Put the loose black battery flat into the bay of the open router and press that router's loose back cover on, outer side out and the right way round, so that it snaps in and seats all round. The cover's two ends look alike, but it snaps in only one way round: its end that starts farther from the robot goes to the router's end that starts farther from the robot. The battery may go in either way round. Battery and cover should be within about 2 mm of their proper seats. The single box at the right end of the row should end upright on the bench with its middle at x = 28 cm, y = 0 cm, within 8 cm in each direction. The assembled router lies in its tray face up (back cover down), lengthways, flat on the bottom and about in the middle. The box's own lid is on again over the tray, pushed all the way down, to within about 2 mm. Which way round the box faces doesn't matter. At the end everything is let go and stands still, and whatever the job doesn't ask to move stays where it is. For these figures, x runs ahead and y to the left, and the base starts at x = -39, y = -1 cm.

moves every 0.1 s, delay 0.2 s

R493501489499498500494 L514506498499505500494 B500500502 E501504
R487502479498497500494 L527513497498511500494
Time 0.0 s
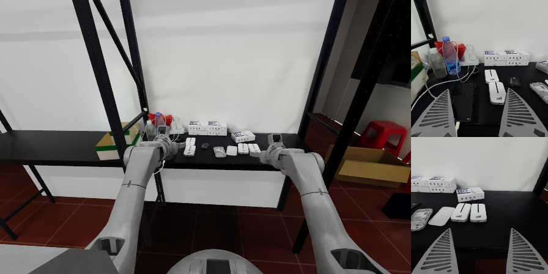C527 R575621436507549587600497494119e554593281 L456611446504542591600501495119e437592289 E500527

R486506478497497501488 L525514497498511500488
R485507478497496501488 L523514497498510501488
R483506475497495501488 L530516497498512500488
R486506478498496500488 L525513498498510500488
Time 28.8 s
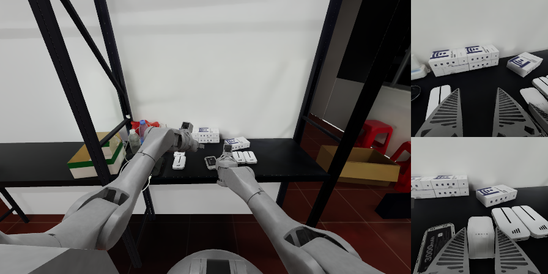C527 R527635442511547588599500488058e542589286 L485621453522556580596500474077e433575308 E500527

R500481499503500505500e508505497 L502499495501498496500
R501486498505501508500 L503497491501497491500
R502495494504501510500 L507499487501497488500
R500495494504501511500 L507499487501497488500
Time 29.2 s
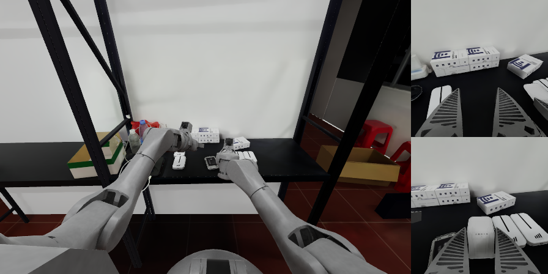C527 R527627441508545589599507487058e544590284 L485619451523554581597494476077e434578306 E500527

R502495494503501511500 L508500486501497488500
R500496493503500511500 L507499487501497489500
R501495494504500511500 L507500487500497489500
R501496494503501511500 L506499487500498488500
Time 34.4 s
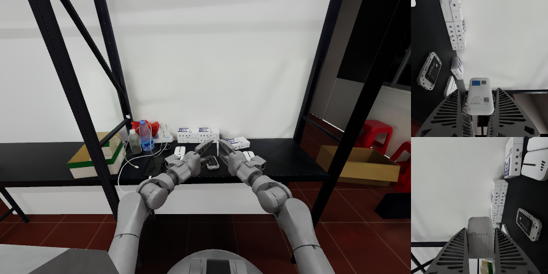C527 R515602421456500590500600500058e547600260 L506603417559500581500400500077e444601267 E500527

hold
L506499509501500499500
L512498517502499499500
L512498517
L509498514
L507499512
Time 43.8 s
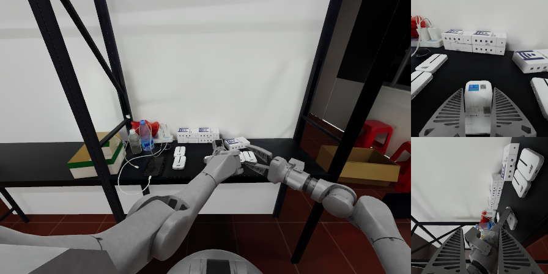C527 R543603405432499573500600501075e582598267 L506636442481555582597499523062e467575308 E500527

L501501499
hold
hold
R497500500 L501492499
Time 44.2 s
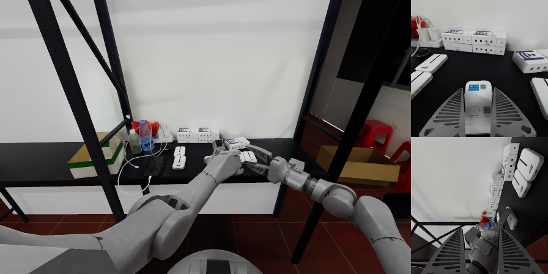C527 R543603405432499573500600501075e582598267 L506636442481555581597499524062e467575309 E500527

R494500501 L501482499
R491500502 L500477499504501496500
R490501503 L499479498506501491500
R489501502 L498487494507500486500
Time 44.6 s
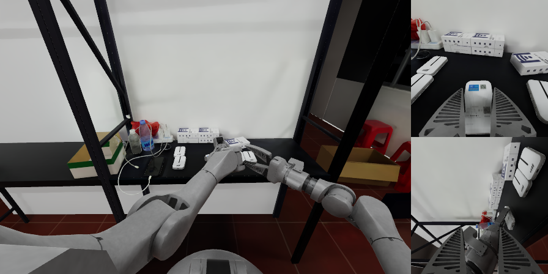C527 R542602405432499574500600501075e581598267 L507629442483554583597496522062e465577306 E500527

R490501502 L499490494508500484500
R490501502 L499493493508501483500
R490501503 L499492493508501483500
R489501503 L498491493507501483500
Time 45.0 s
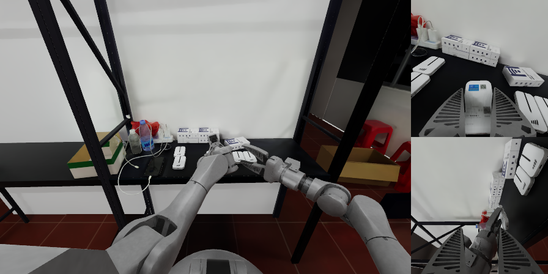C527 R539602406432499574500600501075e579598267 L509624439496548588594473519062e459587297 E500527

R489500502 L499491493506502482500
R490500502 L498491493506502482500
R490501502 L498491493506502483500
R489501502 L499490493505502482500
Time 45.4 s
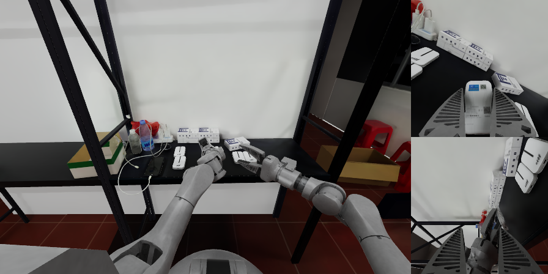C527 R535602407432499573500600501075e577599268 L510620436513539591582445512062e454594286 E500527

R489500502 L499490493504503482500
R490500503 L499490493504503482500e486507483
R490501503 L498490493504504483500e487506485
R490501502 L495489495503504483500
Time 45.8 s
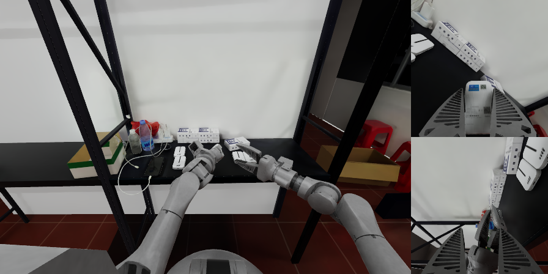C527 R533602408432499573500600501075e576599268 L512616434526531592567426506062e450598279 E500527

R490501502 L500490493502504483500
R489500502 L502490493502505483500
R489500502 L501490493501506482500
R489500502 L500491493501506483500
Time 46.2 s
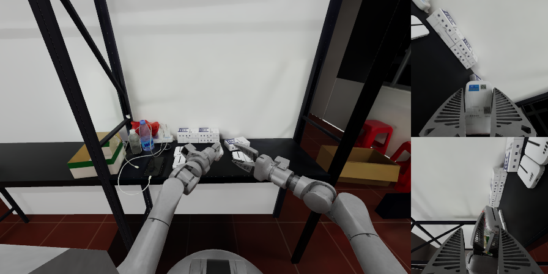C527 R530603409432499574500600501075e574599269 L512611431538520590545411501062e446599275 E500527

R490500503 L501491493501506484500
R491500502 L501493494500506485500
R492501502 L500494495499506487500
R492501501 L500493497499505490500
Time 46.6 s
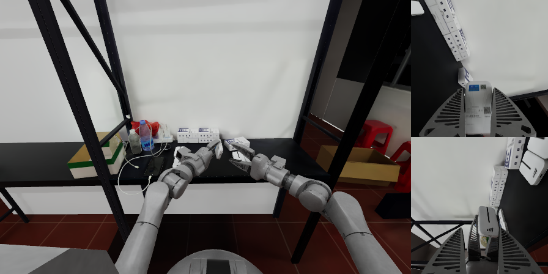C527 R527602410432499574500600501075e573599269 L513607428550510586521402498062e444600273 E500527

R494500501 L499494500500502495500
R494500501 L499494500501502496500
R494501501 L499492499500503493500
R494501501 L499493498500504492500
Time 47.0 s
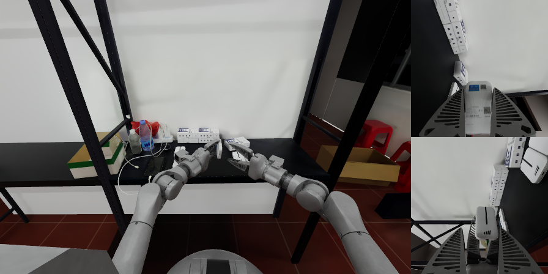C527 R525602410432499574500600501075e572599269 L513605427556505583509400500062e442599274 E500527

R494500501 L499493498500504492500
R495500501 L498495499500502495500
R496500500 L498496501
R496501500 L498497501
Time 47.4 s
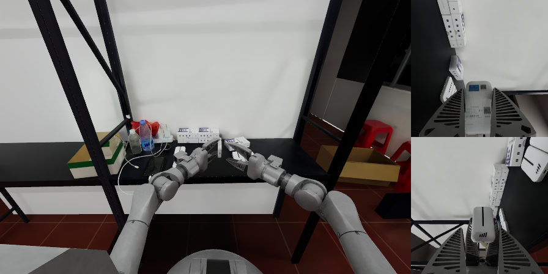C527 R524602410432499573500600501075e571599269 L514604426560501580500400501062e441599275 E500527

R497501500 L497497502
R497501500 L497497502
R497501500 L497497501
R498500500 L498498501
hold
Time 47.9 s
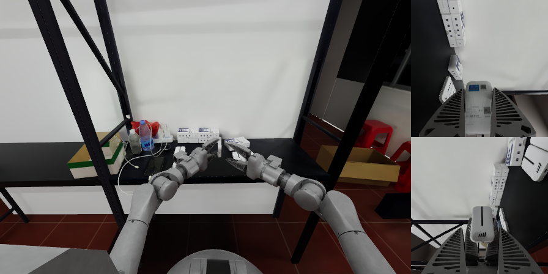C527 R523603411432499573500600501075e571599269 L513603426560500580500400500062e441599276 E500527

hold
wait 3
R492501507
R484502514
R486500515
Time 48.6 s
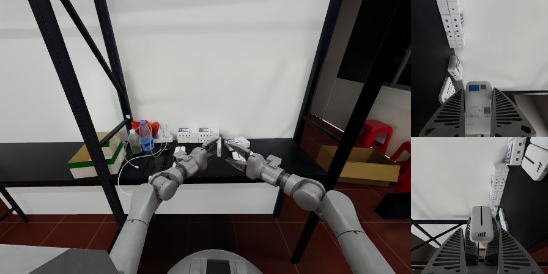C527 R522603411432500573500600501075e570599270 L513603426560500580500400500062e441599276 E500527

R491498512
R493498510
R492499510
R495499506
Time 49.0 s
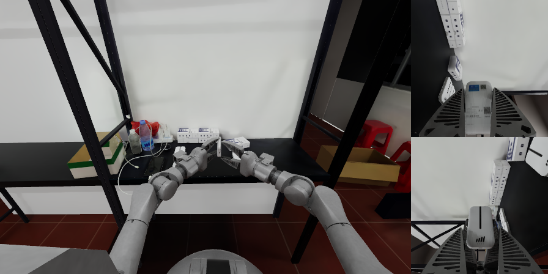C527 R517603416432500573500600501075e568598274 L513603426560500580500400500062e441599276 E500527

R499499502
R501500501500501500494
R501500501500501500494
R501501500499500500488
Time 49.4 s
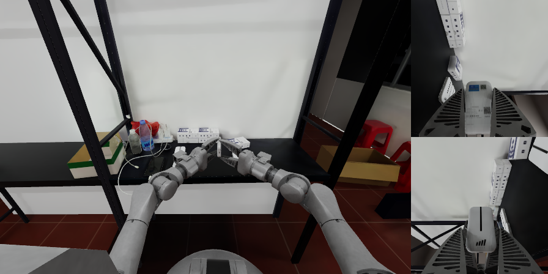C527 R516602418432499574500600501072e567597276 L513603426560500580500400500062e441599276 E500527

R501502499499500500488
R501500499500500501488
R501499499500500501488
R501500500500500500494
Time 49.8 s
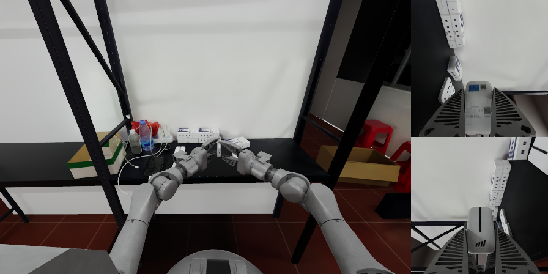C527 R516603418432500574500600501062e567597276 L513603426560500580500400500062e441599276 E500527

R501500500500500500494
R500500500500500500494 L500501500500500500515
R500500500500500500504 L500501500500500500515
L500501500500500500510
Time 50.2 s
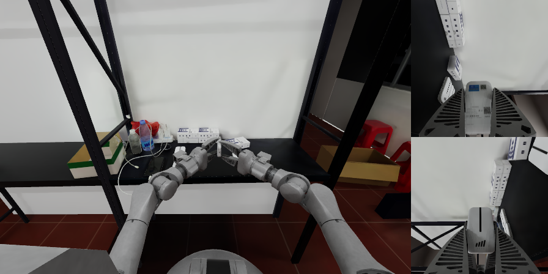C527 R516603418432499574500600501061e567597276 L513603426560500580500400500067e441599276 E500527

hold
hold
hold
hold
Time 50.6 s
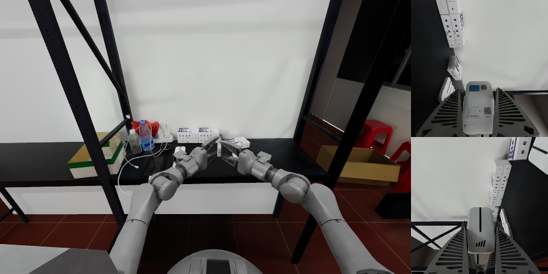C527 R516603418432499574500600501061e567597276 L513603426560500580500400500075e440599274 E500527

L492500487
L483500475
L483504472
R504500492502499493500 L486508482499501509500
R508500485504497486500 L485509490500502517500
R511502482506496484500 L483507494501503520500
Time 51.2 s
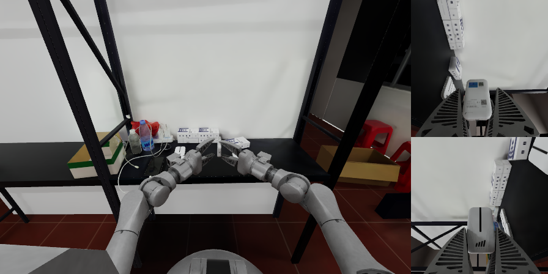C527 R516603417432501573503600502061e568598275 L506603418560502580504400499075e437600268 E500527

R511503482506496483500 L483508495500503521500
R511502481505496483500 L482506496501503521500
R511502481506495484500 L482504496501504520500
R511503481506495484500 L484505496501505520500
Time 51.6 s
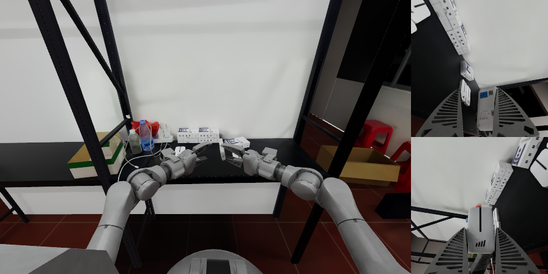C527 R520603410430512570526596509061e576598271 L500605416561517578531405497075e429598269 E500527

R511502482506494484500 L485504497501506520500
R510502482506494484500 L492505497501507520529
R509501482506494484500 L497505497501507520529
R507502481506493484500 L500505497501507519515e491488518
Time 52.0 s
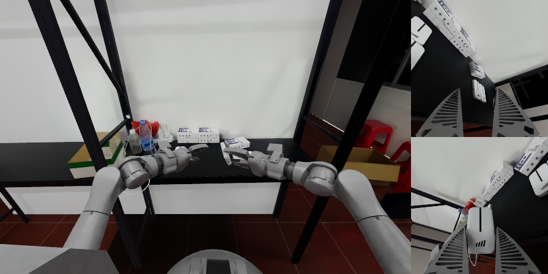C527 R524603402428523565546587519061e584597269 L495608415560532573555417491090e421593274 E500527

R506503481506493484500 L501504498501508519500
R503501481506492485500 L503504497501509519500
R501501481505491485500 L501503499501509519500
R498501481506491485500 L501504499501509518500
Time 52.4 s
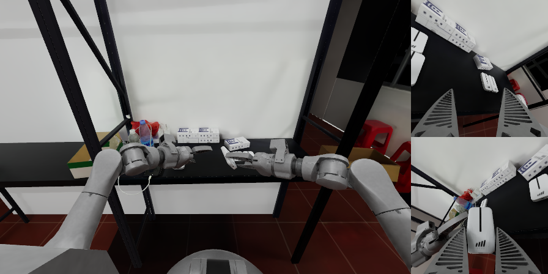C527 R526604394428535560561573531061e593594268 L496610413558546567573434482104e417588282 E500527

R496499482507491485500e526484504 L500504500501510518500
R493499480506490486500e528481505 L499504499500510518500e481466528
R495496483506490486500 L498502500500510517500e480461529
R492496483506489487500 L493500503501510517500
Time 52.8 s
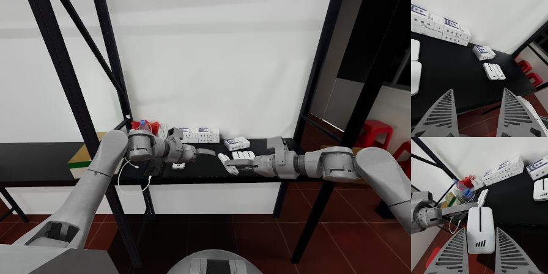C527 R523605384429547553570555545062e601588269 L499614411554561558584457467104e413577294 E500527

R491498483507489487500 L497500502501512516500
R491498483507489487500e522476512 L499500501500513516500
R491498481506488487500e524472514 L499500501500512515500e496456529
R495494486507488487500 L500499501500513514500e496452528
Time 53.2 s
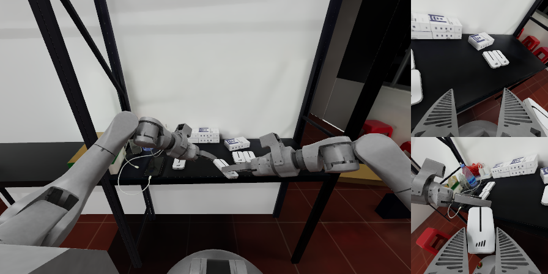C527 R519606377431556545571540558062e607583273 L499616410549572550585474454104e410564305 E500527

R494494485507488488500 L495494506501512514500
R492496483506488488500e512475518 L496495505500513514500
R492497483505487489500e513472519 L501497502499514513500e510451525
R494492488507487489500 L501495503499515512500e513447524
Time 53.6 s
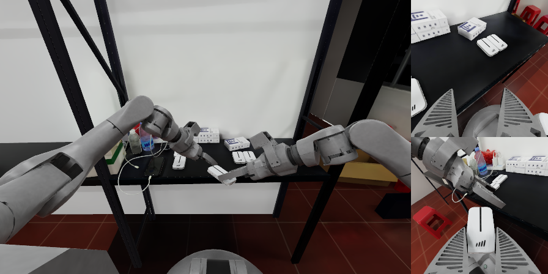C527 R515606368434565537564524573062e613574278 L499619408542582539577490437104e412547315 E500527

R494493488507487489500 L498490509501514512500
R495495492504492494500e506481513 L499488509502508507500
R495495494503493495500e507479511 L504491505501508505500e512468510
R496494494504492494500 L502500501499510507500e517465511
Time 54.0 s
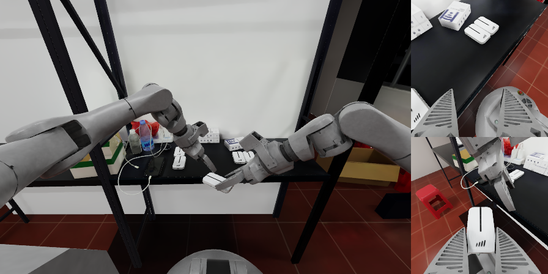C527 R512606361438572529553511584062e615566286 L500620407535589529564500423104e419529324 E500527

R495493494504492494500 L502490507500509506500
R497496496503495497500 L503491507501505503500
R497497497502496498500e507482505 L504495504500504502500
R497499495502495497500e508479507 L501501501500505504500
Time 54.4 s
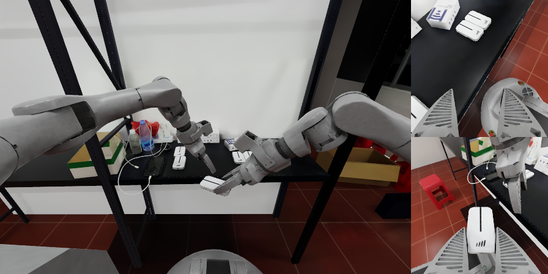C527 R511605359440575527546506589062e617561289 L500619407532591525556503417104e424520326 E500527

R498491502504496497500 L502499502500506503500e513481504
R497494500503496498500 L503499501500505503500e513481504
R497498497502496497500 L504492505501504502500
R497499496501496497500e502485507 L505497500499505502500
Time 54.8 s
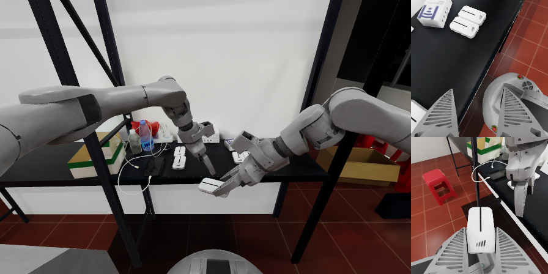C527 R509605356441577524540502592062e618555291 L500620407529593521549505413104e429515328 E500527

R497499497501496498500e505482506 L501500501500504503500
R499492505503498500500 L502498502
R500494504
R500498502
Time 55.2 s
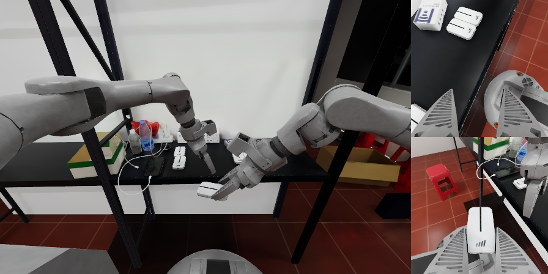C527 R509605355442579522536501593061e618553293 L501620407528594520546505411104e432513328 E500527

R499499501
R499499501
R499499502
R500499502
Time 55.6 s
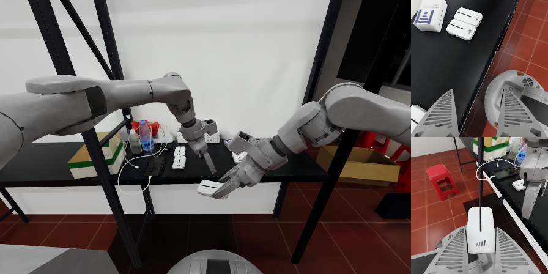C527 R509605355442579522536501593061e619552293 L501620407528594520545505411104e432512328 E500527

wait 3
B503500499
B508499498
B513497497
B517495497
B519494497
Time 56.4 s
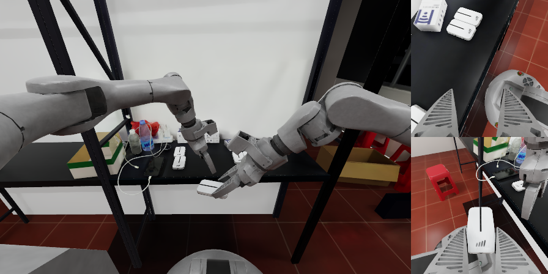C527 R509604356442578522536500593061e619552293 L501620408528594520545506411104e432512330 E500527

B520492497
B521492496
B521491496
B521491496
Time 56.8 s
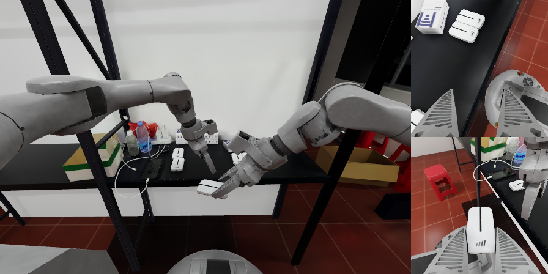C527 R510605355442578522536500593061e621552292 L503621406528594520545506411104e434513328 E500527

B521491496
B521491496
B521492497
B521492497
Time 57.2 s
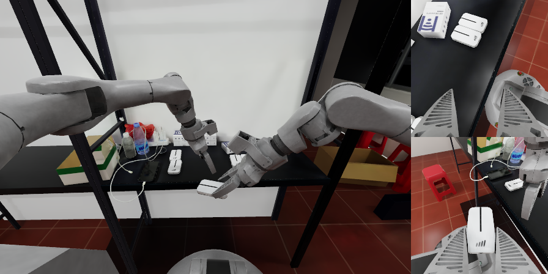C528 R508604355443578524538500593061e617551290 L502619407528594519543506410104e431512330 E500527

B521492496
B521491496
B521491496
B521491497
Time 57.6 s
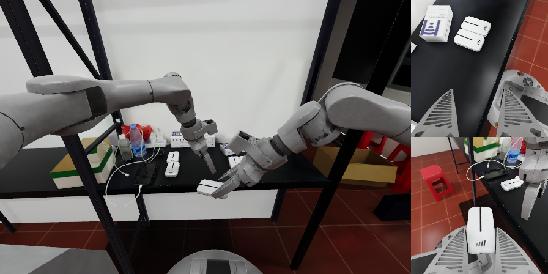C528 R512607354442578523537500593061e622554291 L505622406528594520545506411104e435515328 E500527

B521491497
B521491496
B521491496
B521491496
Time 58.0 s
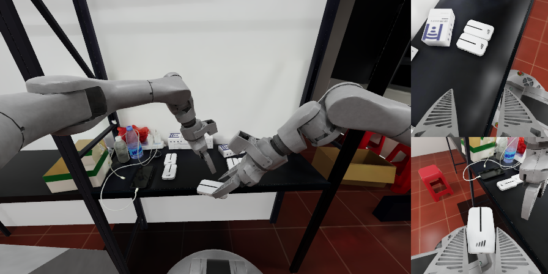C527 R509605360443578523538500593061e618552296 L503621412528594520544506410104e432513335 E500527

B521492496
B521492496
B521492497
B521491497
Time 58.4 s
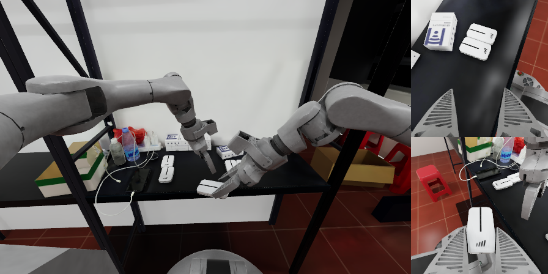C527 R507601358442578523537500593061e617548295 L500616410528594520544506411104e430509333 E500527

B521491496
B521491496
B521491496
B521492496
